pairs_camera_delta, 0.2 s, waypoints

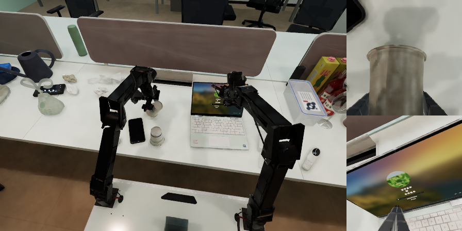R 254 -108 912, -2 -13 99, 88 47 8, 0. L -102 -48 992, 20 60 78, 28 -80 54, 59. Camera 810, 0 -65 -76

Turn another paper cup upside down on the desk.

R: position x=+0 y=+0 z=+0 rotation rx=-0.1 ry=+0.1 rz=+0.0 | L: position x=+5 y=+1 z=+1 rotation rx=-4.0 ry=+6.8 rz=-8.1 grip=-1
